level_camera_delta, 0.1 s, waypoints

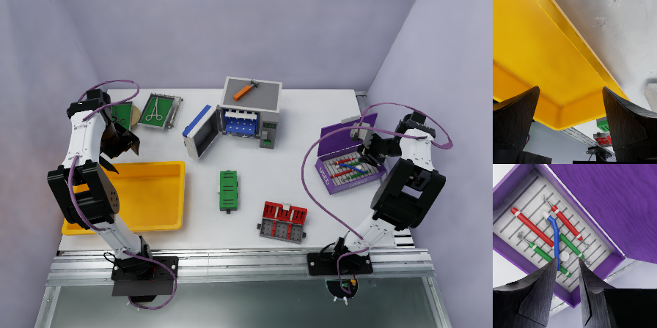R 408 840 513, -48 78 40, 42 -20 89, 25. L -387 811 471, -16 98 8, 57 3 82, 82. Camera 956, 1 87 49, 100 -1 0

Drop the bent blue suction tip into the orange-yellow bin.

R496500499499498503501 L500500500500501500501
